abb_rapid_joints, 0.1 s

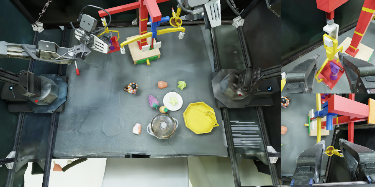R joints -20 -22 -2 -5 74 -43, 136 -140 412, 29 56 -78, 83 26 50, 27. L joints 11 -15 46 89 44 -111, 218 139 219, 80 -47 -38, -51 -86 -2, 37. Camera -257 -3 828, 29 0 -96, -2 -100 0
T_ROB_R: MoveAbsJ [-20.0,-21.7,-1.8,-5.0,74.0,-43.1], vmax, fine, tool0;
T_ROB_R: g_MoveTo 27.4;
T_ROB_L: MoveAbsJ [10.8,-14.8,46.5,89.3,44.0,-111.3], vmax, fine, tool0;
T_ROB_L: g_MoveTo 37.0;

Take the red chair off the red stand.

T_ROB_R: g_MoveTo 27.8;
T_ROB_L: MoveAbsJ [10.8,-15.0,45.8,89.2,43.9,-111.8], vmax, fine, tool0;
T_ROB_L: g_MoveTo 31.4;
